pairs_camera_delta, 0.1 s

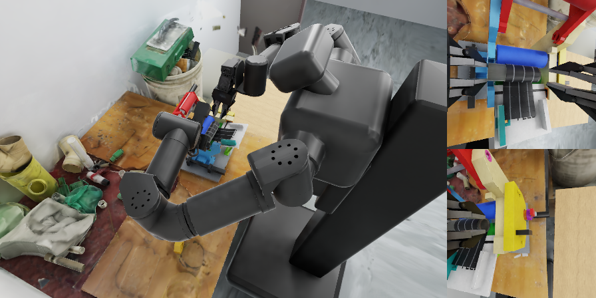R -18 -142 1110, -23 67 70, 89 44 -13, 20. L -78 -14 1068, 18 16 97, 93 29 -21, 21. Camera 1028, 0 -58 -82

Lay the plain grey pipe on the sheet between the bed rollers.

R: position x=+2 y=-6 z=-4 rotation rx=+0.1 ry=+0.1 rz=+0.1 grip=-1 | L: position x=+1 y=-4 z=+3 rotation rx=-0.1 ry=+0.0 rz=+0.0 grip=-1
